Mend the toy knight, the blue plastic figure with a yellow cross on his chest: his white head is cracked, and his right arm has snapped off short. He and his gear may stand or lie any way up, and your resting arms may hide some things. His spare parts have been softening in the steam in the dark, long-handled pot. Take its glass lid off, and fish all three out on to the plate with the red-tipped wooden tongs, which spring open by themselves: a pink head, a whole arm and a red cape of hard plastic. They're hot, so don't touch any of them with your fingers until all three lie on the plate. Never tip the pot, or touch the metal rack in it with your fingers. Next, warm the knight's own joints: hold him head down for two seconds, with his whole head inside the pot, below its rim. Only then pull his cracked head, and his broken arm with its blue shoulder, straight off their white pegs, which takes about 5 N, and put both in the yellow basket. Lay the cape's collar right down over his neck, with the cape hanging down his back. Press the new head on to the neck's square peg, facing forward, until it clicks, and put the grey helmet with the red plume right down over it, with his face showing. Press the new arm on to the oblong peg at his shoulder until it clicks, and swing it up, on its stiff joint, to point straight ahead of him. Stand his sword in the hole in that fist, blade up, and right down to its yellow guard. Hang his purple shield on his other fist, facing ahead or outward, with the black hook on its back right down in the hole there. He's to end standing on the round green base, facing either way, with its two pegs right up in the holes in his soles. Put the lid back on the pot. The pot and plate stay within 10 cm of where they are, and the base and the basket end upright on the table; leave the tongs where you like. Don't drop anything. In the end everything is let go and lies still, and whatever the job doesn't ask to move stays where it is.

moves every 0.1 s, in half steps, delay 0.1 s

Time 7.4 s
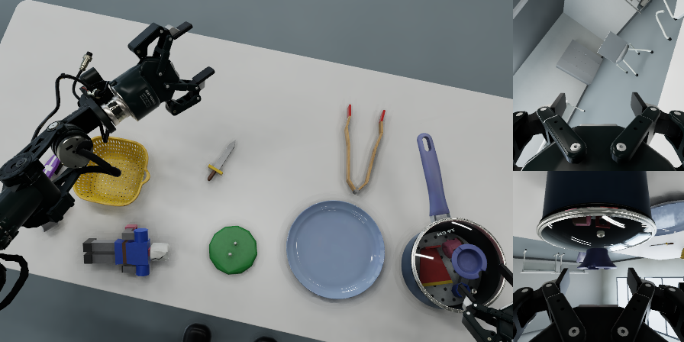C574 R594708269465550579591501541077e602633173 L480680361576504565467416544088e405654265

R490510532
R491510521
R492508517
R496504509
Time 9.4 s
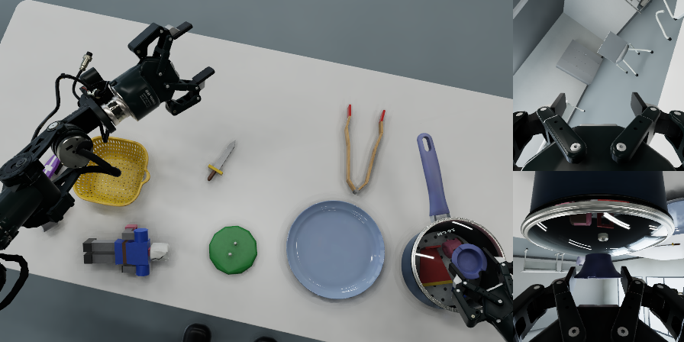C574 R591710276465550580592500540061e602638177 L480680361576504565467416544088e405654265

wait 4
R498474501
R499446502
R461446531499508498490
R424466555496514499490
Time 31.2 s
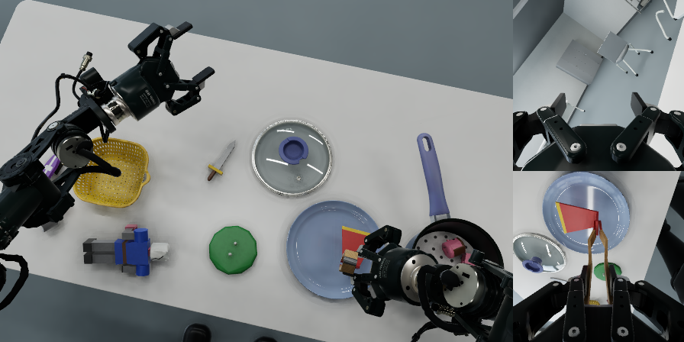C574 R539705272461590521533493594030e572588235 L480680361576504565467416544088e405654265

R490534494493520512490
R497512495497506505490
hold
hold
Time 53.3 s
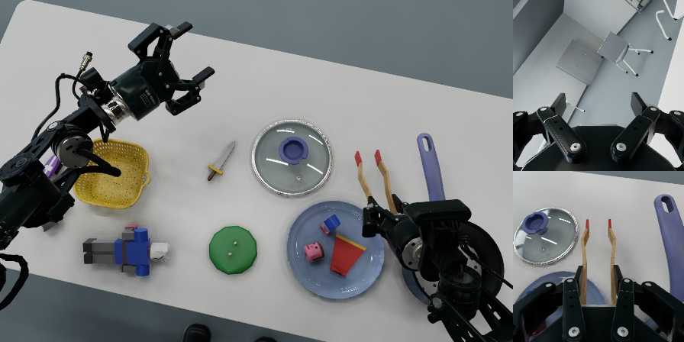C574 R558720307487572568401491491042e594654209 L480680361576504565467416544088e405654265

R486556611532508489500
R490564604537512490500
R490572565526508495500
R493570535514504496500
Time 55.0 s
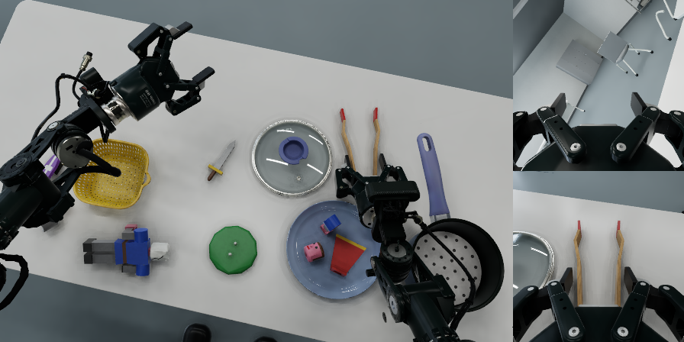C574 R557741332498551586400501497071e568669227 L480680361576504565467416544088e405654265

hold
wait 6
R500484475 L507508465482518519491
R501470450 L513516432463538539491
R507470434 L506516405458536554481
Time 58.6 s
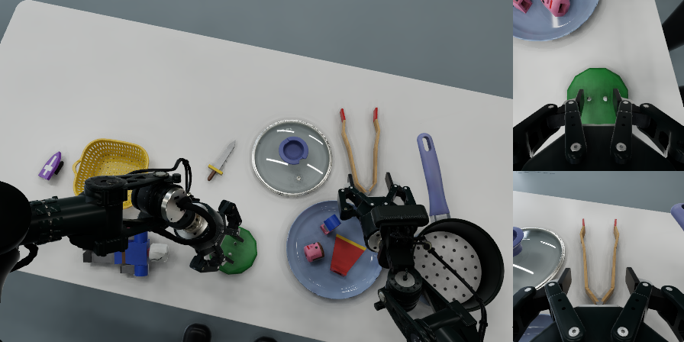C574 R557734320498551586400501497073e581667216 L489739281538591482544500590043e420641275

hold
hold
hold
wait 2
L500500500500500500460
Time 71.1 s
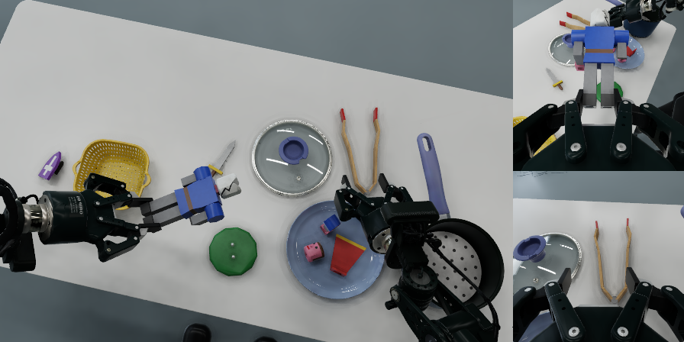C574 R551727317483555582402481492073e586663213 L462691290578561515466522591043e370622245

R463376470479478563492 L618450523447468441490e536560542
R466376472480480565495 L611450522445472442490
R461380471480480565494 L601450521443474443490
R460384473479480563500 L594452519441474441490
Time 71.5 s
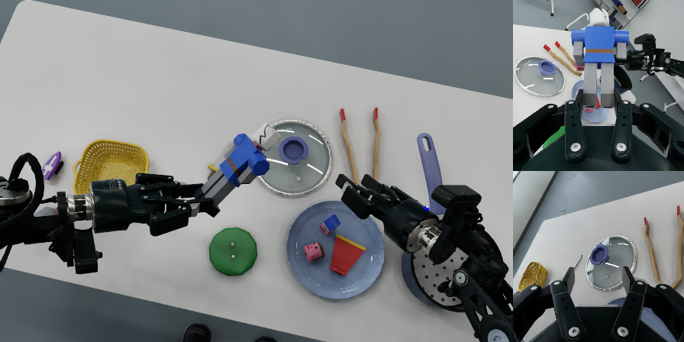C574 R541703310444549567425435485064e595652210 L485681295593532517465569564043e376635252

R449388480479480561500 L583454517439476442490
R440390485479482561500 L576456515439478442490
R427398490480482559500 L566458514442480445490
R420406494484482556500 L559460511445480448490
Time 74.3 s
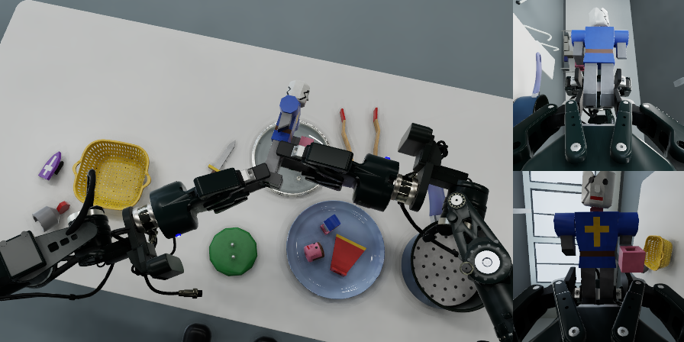C574 R508667310406507533491400496056e585650230 L506668301594491534508600503043e390660250

R500502500499498498460
R498502499499498498460
R498502501500500500460
R498504501500500500460
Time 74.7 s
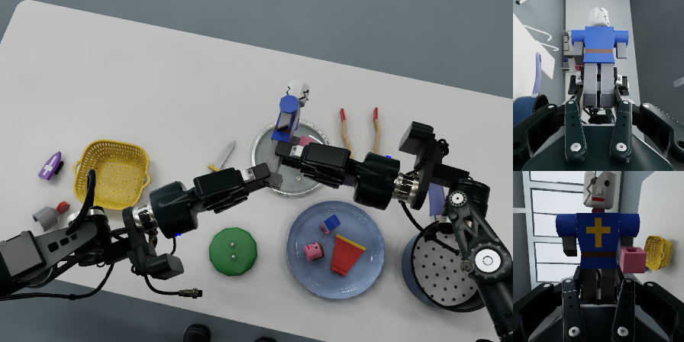C574 R508667310406507533491400496045e584649231 L506668301594491534508600503043e390660250

hold
hold
hold
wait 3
L502500499500500500514
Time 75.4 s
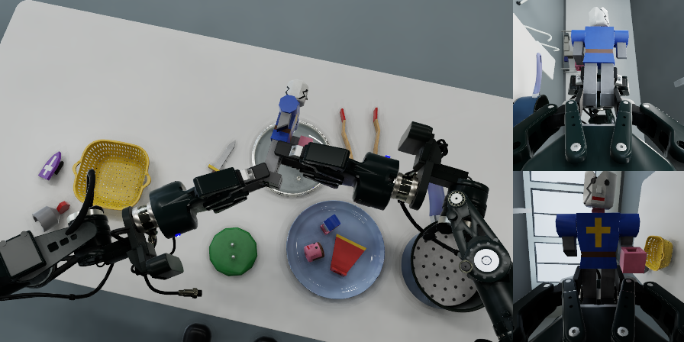C574 R508667310406507533491400496045e584650231 L505668301594491534508600503043e390660250

L502500499500500500514
L502500499500500500513
R502494499
R502492499
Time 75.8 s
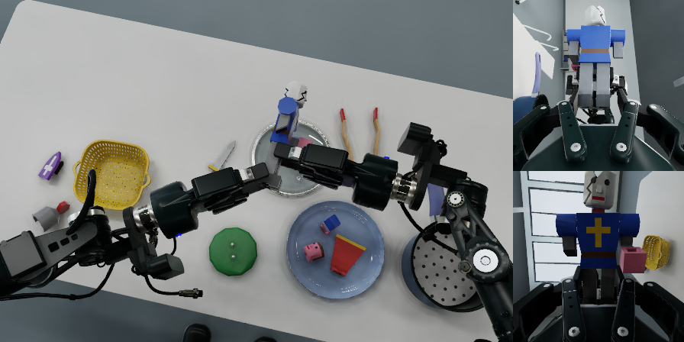C574 R507669310406508532490401496045e584650231 L506668301594491534509600503056e391660250

R500492500
R502496501
R502496501
hold
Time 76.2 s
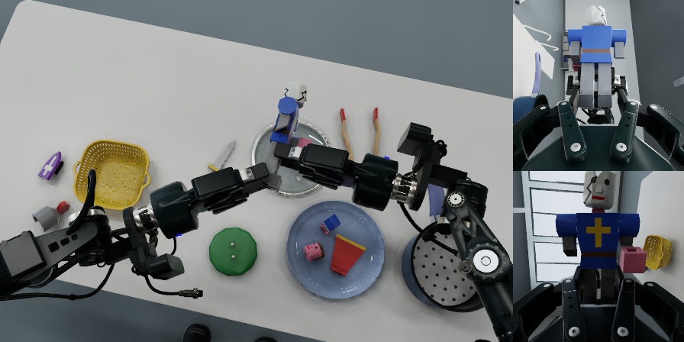C574 R507668310406508532491401496045e584650230 L506668301594491534509600503056e390660250

hold
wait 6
R533506485491514519490 L477502492
R568512470481528536490 L454504483
R608530453468540552490 L421510475502494506500
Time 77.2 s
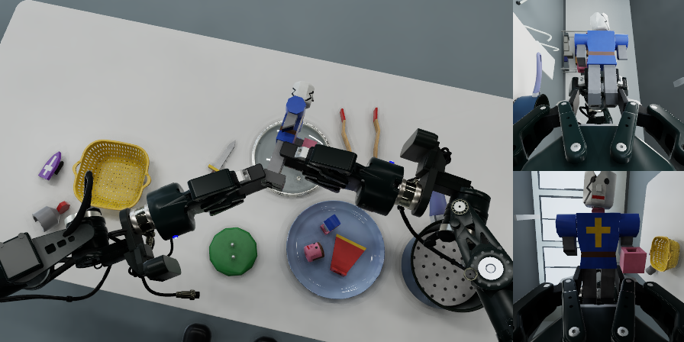C574 R511666308408500538500400500045e587652225 L503668300594491534508600503056e388659248

R622528445464546561490 L402514474505486511500e429474428
R629532439461548564490 L391522477506470523500e425464410
R628528437462546566490 L387530480506458531500
R628530437461546564490e500516368 L412524480505464528500
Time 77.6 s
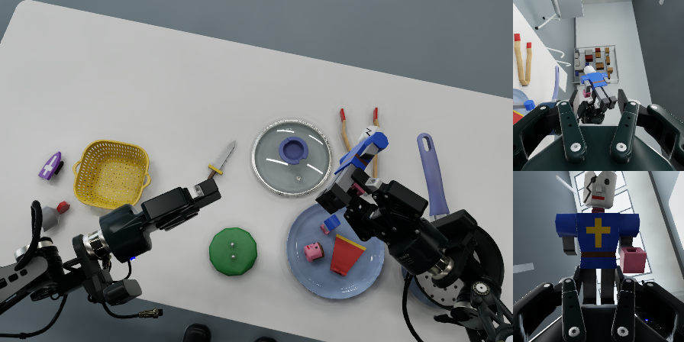C574 R536669299431474568547413515045e594657201 L484672296587500548496600508056e376653236

R626530438461548564490e493506370 L434520484504474522500
R625538432462548566490 L467508492503486510500
R619544433462546566490 L490502494
R618552436463544564490
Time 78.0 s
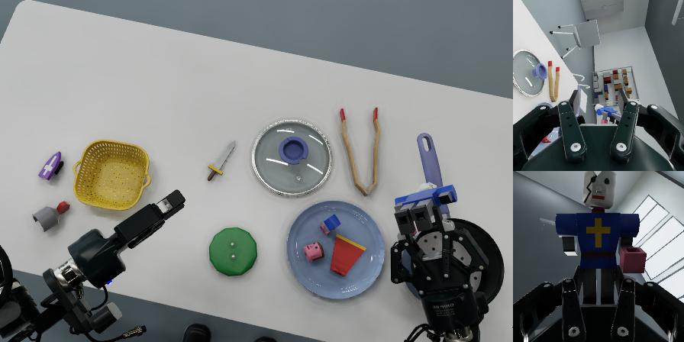C574 R564673288474472592586450509045e594657179 L473675294578509562482598508056e369647227

R614558437464542561490e489472426 L502496499
R603570442467540556490e483482436
R595576444471538553490
R551588466481520532490
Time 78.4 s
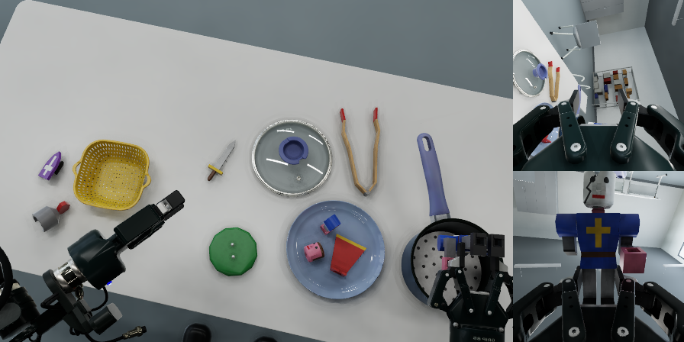C574 R588685276514493599599492486045e592652167 L473675294578509562482598508056e369647227

R511590487494504508490
R499582496e448570491
R496564501e446562490
R499540496
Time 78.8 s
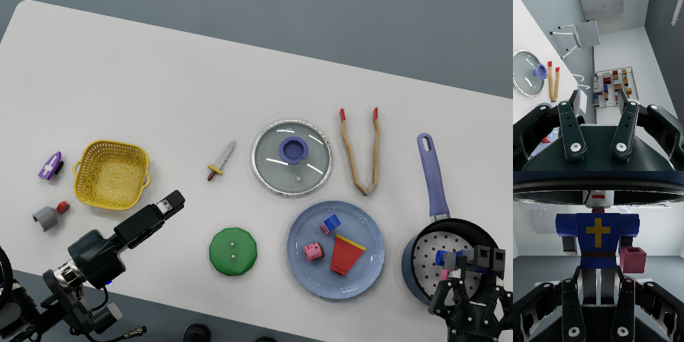C574 R592701274519499598598500481045e588658166 L473675294578509562483598508056e369647227

R495516497
R496498501
R496498501
hold
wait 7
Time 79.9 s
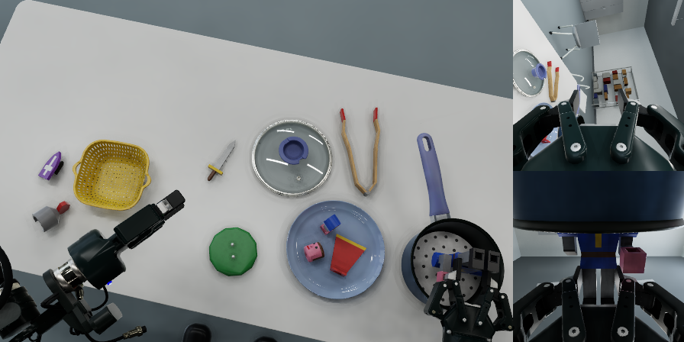C574 R592705273520499598598500480045e584662166 L473675294578508562483598509056e369647227

hold
hold
hold
hold
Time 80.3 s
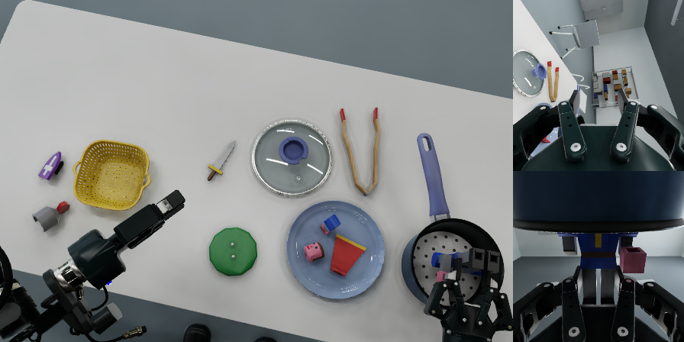C574 R592705273520499598598500480045e584662166 L473675294578508562483598509056e369647227

hold
hold
hold
hold
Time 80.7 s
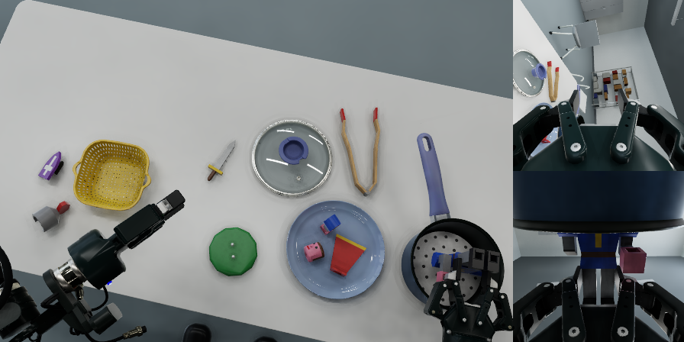C574 R592705273519499598598500481045e584662166 L473675294578508562483598509056e369647227

hold
hold
hold
hold
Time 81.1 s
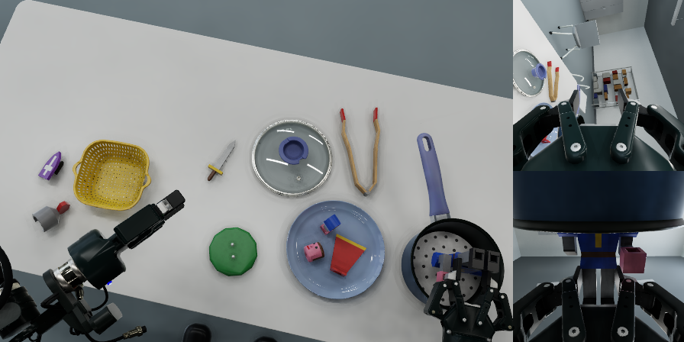C574 R592705273519499598598500481045e584662166 L473675294578508562483598509056e369647227

hold
hold
hold
hold
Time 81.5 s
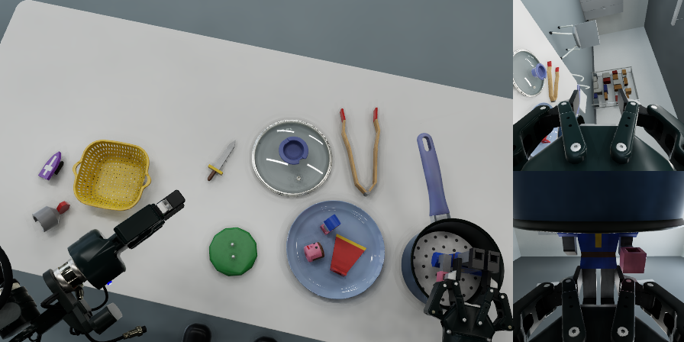C574 R592705273519499598598500481045e584662166 L473675294578508562483598509056e369647227

hold
hold
R500468500 L525506477496530499500
R500434500 L552512453491558496500
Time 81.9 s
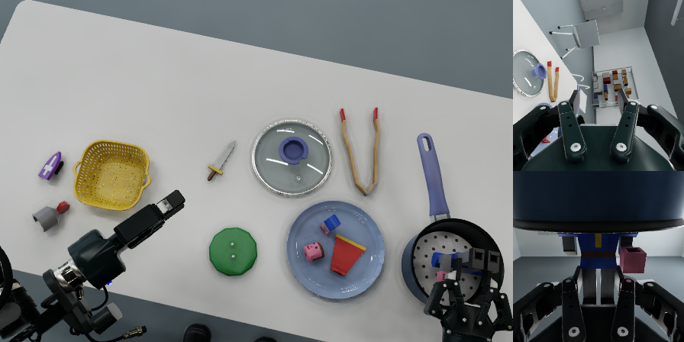C574 R592704273519499598598500481045e585660165 L475675292581508558484598508056e370647228

R487408506496494509490 L565518450491570498493
R471400508493488520490e538418478 L579518446491574496493
R425414522488474542490e543414497 L575510464495554495495
R391442533481464563490 L565506481497534497500
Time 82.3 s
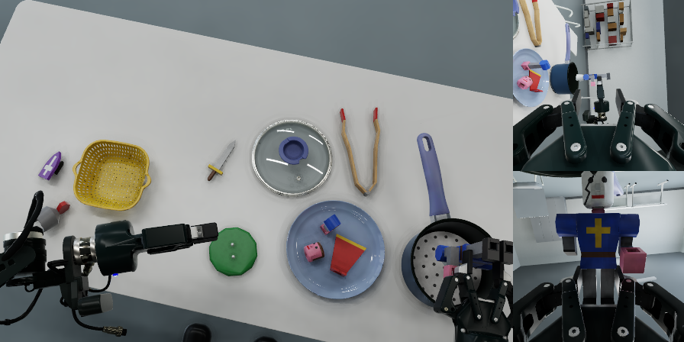C574 R587686275514505599598513486045e591649162 L488678281599508513491599507050e375649240

R372460540481456569490 L539506490498516499500
R374466541483456569490 L514504498
R379482542483458569490 L500506500e499480519
R379488544485458570490 L498506501e497476521
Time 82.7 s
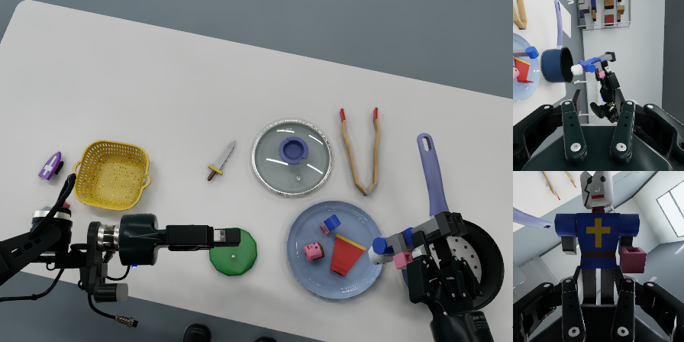C574 R562681282479518596579561506045e598641169 L495678279600506502493600506050e381653246

R380496546484460572490 L497506503
R380498546484460572490 L497504503
R380496546484460574490 L498504501
R380494548484462574490
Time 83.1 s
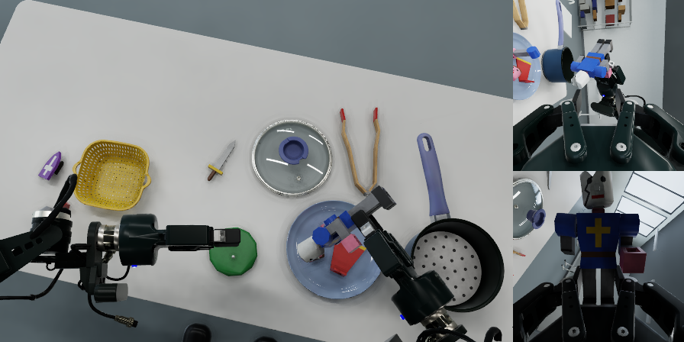C574 R537682290444510582535593512045e595655180 L495678279600507502493600507050e381650248

R401490541487470559490
R421488531489476546490 Le499484513
R461490517496486526490 Le499486513
R487494507500496508490
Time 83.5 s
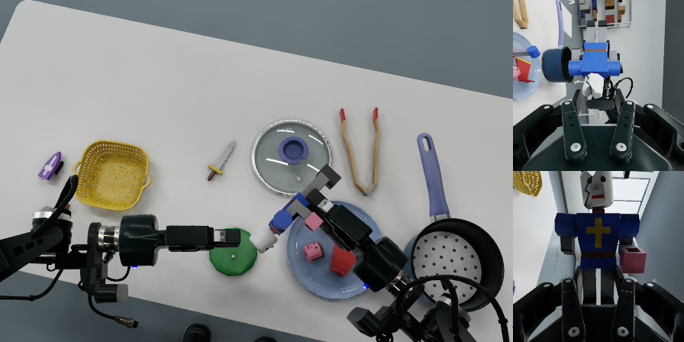C574 R519681296428492569495600506045e587667194 L495679279600507503493600506050e380649249

R498500501
hold
hold
hold
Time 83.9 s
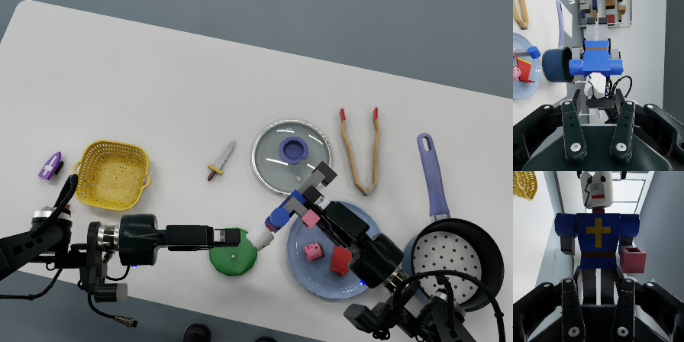C574 R518680297428491569494600506045e586668195 L495679279600507502492599507050e380648250

hold
hold
hold
L521502501
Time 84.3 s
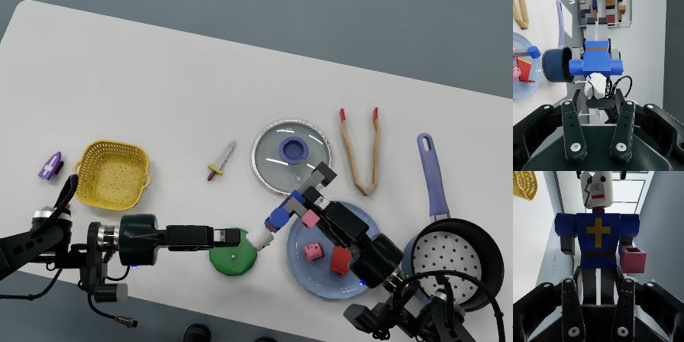C574 R518680297428491569494600506045e586668195 L495679279600507503492600507050e381649250

L540504502499502498500
L541502498
L532502498
L522502498
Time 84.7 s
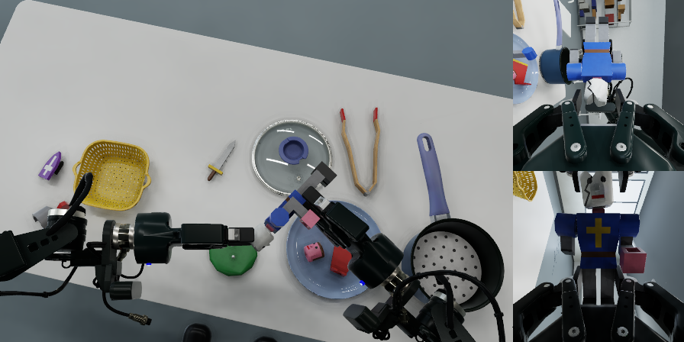C574 R518680297428491569493600506045e586668195 L500679279600507502493600506050e384651252

L520502497
L512500497
L505500497
L501500498500500500460
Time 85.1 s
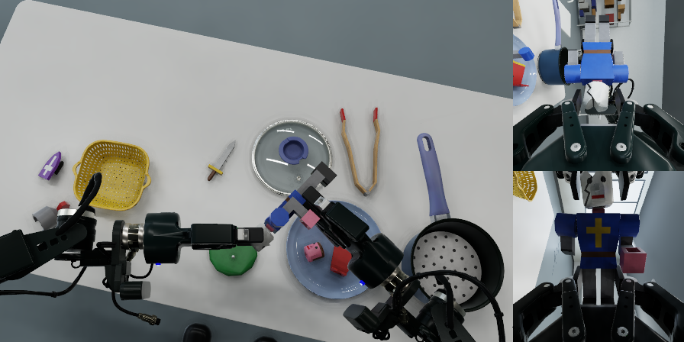C574 R518680297428491569493600506045e586668195 L503679279600507502493600506050e386652253

L501500498500500500460
L503500497500500500462
L503500497500500500468
L501500498500500500468
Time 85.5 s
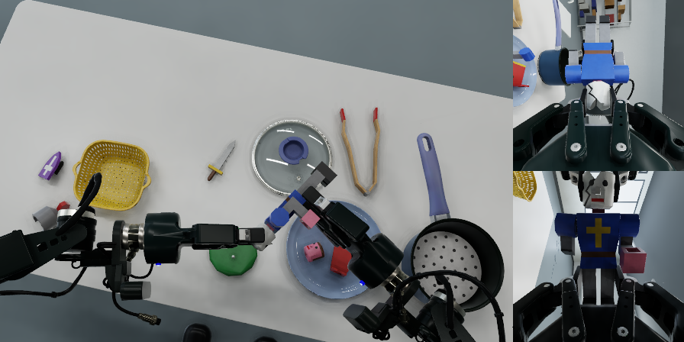C574 R518680297428491569493600506045e586668195 L503680279600507502493600506032e386652253

L501498498500502500468
hold
hold
hold
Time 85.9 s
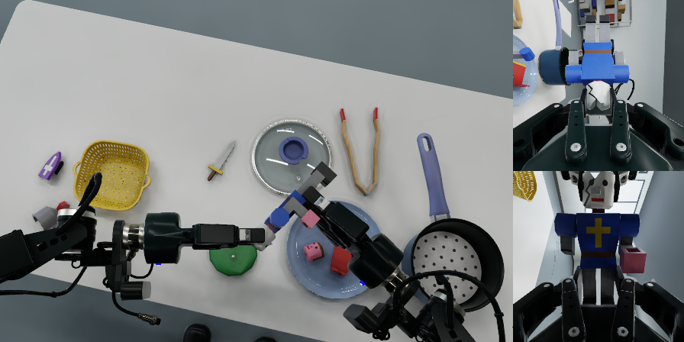C574 R518680297428491569493600506045e586668195 L503680279600507502493600507032e386652253

hold
L496498493
L491500488
L485500483
R505500503 L481500482
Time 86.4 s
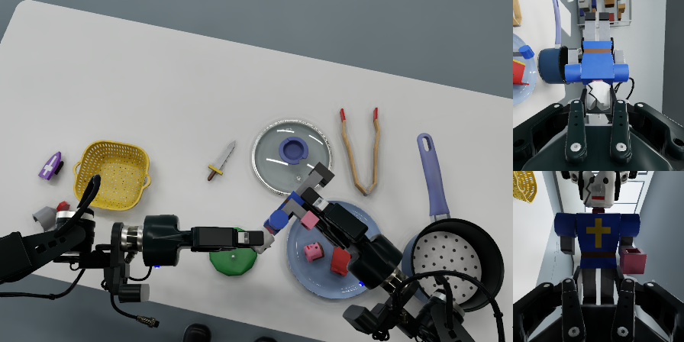C574 R517680296427491568493600506046e586668195 L502679278600507502493600507032e385652252

R505500505 L487500489
R505500503 L487502491
L487502491
L485504491
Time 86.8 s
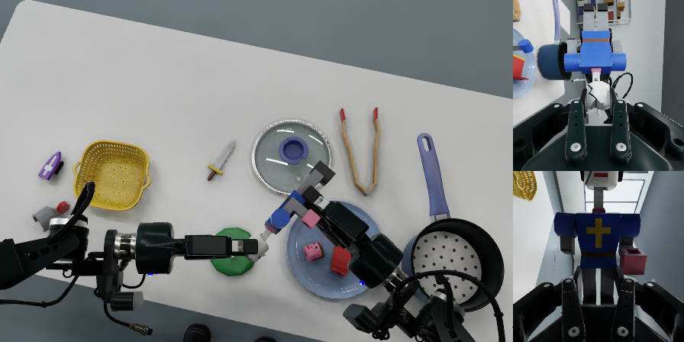C574 R518680297428491569493600506045e586668195 L500679275600506501494600506032e383651251

L486504493
L484504494
L486504495
L490504501
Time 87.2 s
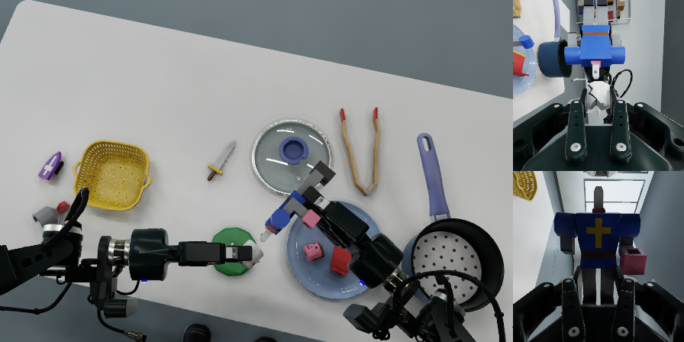C574 R518680297428491569494600506045e586668195 L498679273600506501494600506032e381650249

L495504503
L495504503
L497504503
L497502503
L497502503
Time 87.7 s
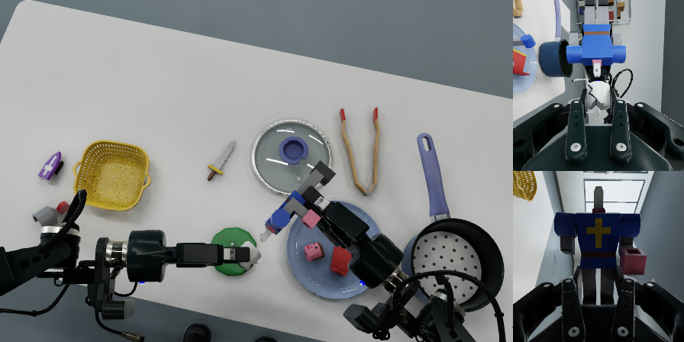C574 R518680297428491569493600506045e586668195 L498679272600506501494600506032e381650249

hold
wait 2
L474516519506496513490
L448532539511494526490
L420542558517492541490
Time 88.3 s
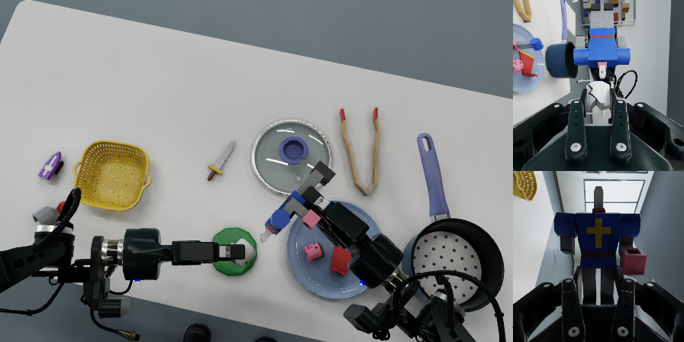C574 R518680297428491569493600506045e586668195 L494682275599513503487599508032e379647248

L404544569521492548490
L396542577524490552490
L396540577524490552490
L398540575522492552490
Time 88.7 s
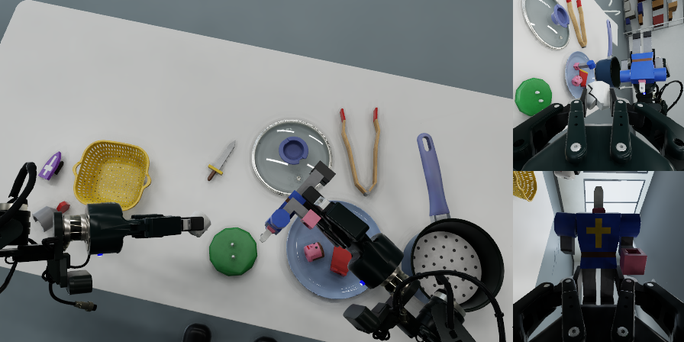C574 R518680297428491569493600506045e586668195 L475693288589544513454586519032e373635248

L400542574522492552490
L401552574522490550490
L404560569521490548490
L410570565519492547490
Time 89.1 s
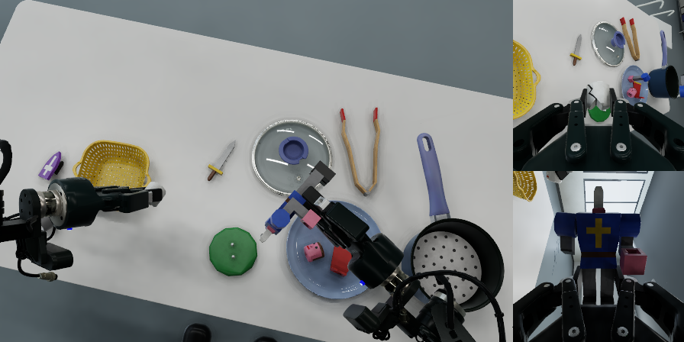C574 R518680297428491569493600506045e586668195 L455703303565570527424560527032e372629248

L417578561518492543490e519508526
L435586550515494535490e524522527
L449588540512496530490
L476592521504498514490
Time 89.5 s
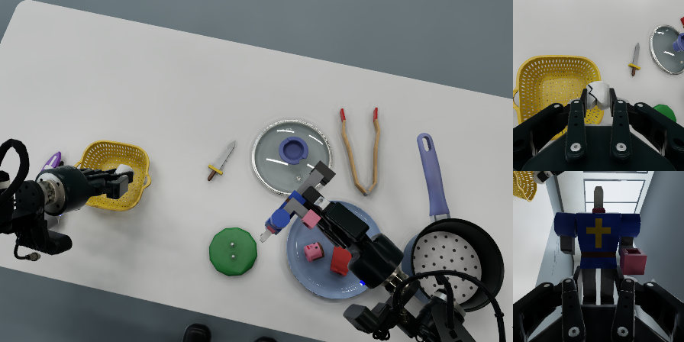C574 R518680297428491569493600506045e586668195 L438720315541582540409532528032e375632252

L499594502
L507576494
L507556494
L505528497
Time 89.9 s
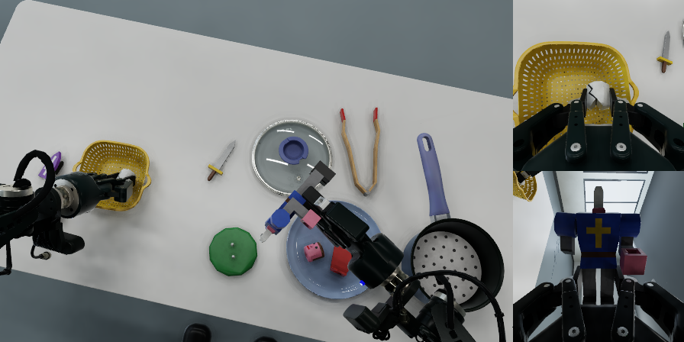C574 R518680297428491569493600506045e586668195 L436736317538583541408528528032e380640254

L503510497
hold
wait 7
L500500500500500500514
L500500500500500500510
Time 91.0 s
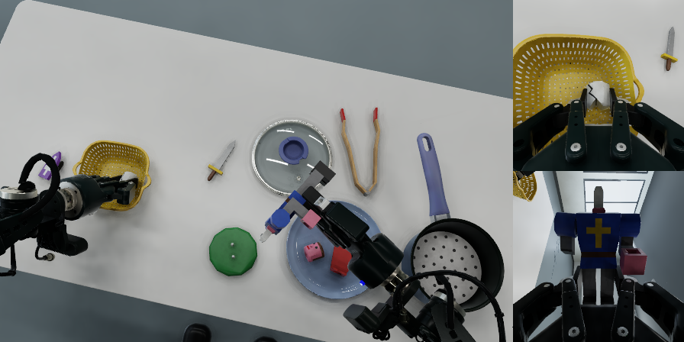C574 R518680297428491569493600506045e586668195 L436738316538583541408528528032e381642255

L500500500500500500509
hold
hold
hold
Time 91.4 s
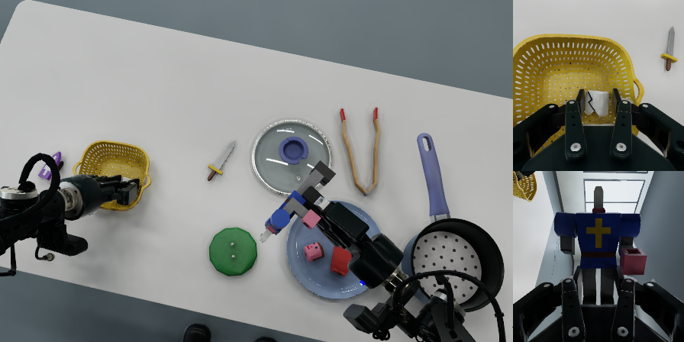C574 R518680297428491569493600506045e586668196 L436738316538583541408528528041e381642255

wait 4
R486492504514490467490 L497472497
R473484507528482435490 L495444495
R473472513543478427490 L493412496505502503500
R474472511548474430490 L492396494509506504500
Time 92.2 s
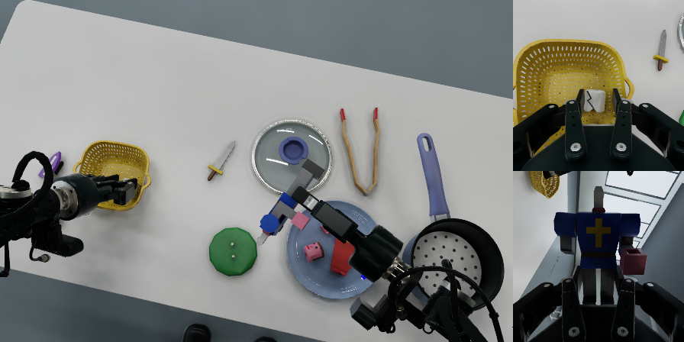C574 R515679297422505562521596520045e589664200 L436731315538583540408528528041e378637253

R476476510551474433490 L514388496529530509500
R476476510556472438490 L531386500548552518500
R478478510559470443490 L544392495555560519500
R480478511560470445490 L542398495555560519500
